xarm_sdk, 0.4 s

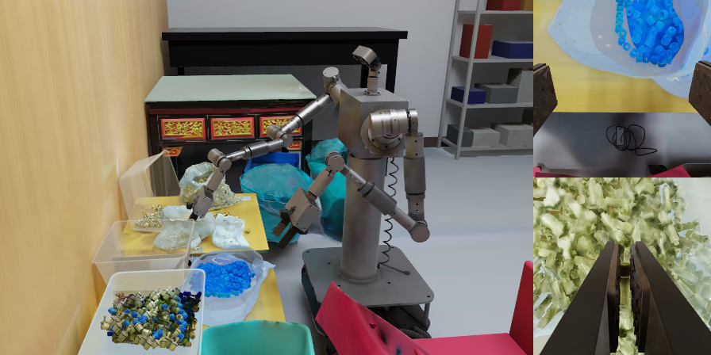R 688 6 56, 53 7 -84, 6 -100 -5, 5. L 372 454 210, 58 3 -81, 3 -100 -1, 78. Camera 552 1775 902, -10 -93 -34, -99 10 0
right.set_servo_cartesian([688.5, 6.5, 55.9, -176.5, -32.2, 1.3])
right.set_gripper_position(53)
left.set_servo_cartesian([371.8, 454.3, 210.3, -179.3, -35.6, 1.4])
left.set_gripper_position(850)

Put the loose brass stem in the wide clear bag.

right.set_servo_cartesian([692.1, 8.3, 54.6, -176.0, -32.4, 0.6])
right.set_gripper_position(187)
left.set_servo_cartesian([371.7, 454.3, 210.2, -179.4, -35.6, 1.5])
